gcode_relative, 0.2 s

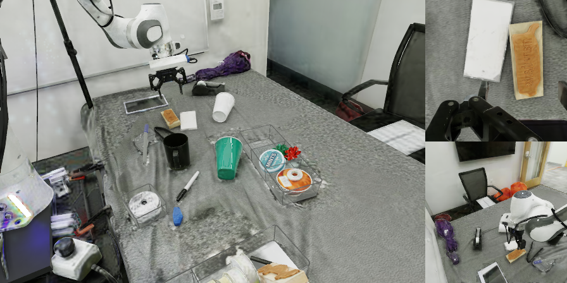R 540 308 115, 5 -4 -100, -98 19 -5, 76. Camera 256 -734 628, 32 75 -58, 90 -44 -6

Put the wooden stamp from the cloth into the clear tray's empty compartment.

G91 G1 X-5.5 Y4.2 Z-5.1 A-1.4 B0.2 C1.9 S76.1
